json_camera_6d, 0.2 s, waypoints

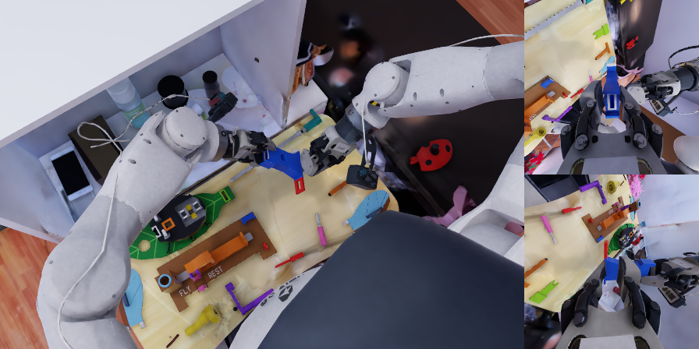R 103 -10 944, -61 64 47, -74 -23 -64, 18. L 14 -56 950, 70 4 71, 66 -41 -63, 26. Camera 1150, 0 -30 -95
{"right": {"position": [0.103, -0.010, 0.944], "rotation": [0.300, 0.735, -0.608, -0.737, -0.226, -0.637], "gripper": 0.018}, "left": {"position": [0.014, -0.056, 0.950], "rotation": [-0.269, -0.911, 0.313, 0.662, -0.411, -0.627], "gripper": 0.026}}

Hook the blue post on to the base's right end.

{"right": {"position": [0.103, -0.010, 0.944], "rotation": [0.299, 0.734, -0.610, -0.738, -0.226, -0.635], "gripper": 0.019}, "left": {"position": [-0.003, -0.064, 0.952], "rotation": [-0.317, -0.901, 0.295, 0.661, -0.433, -0.613], "gripper": 0.000}}
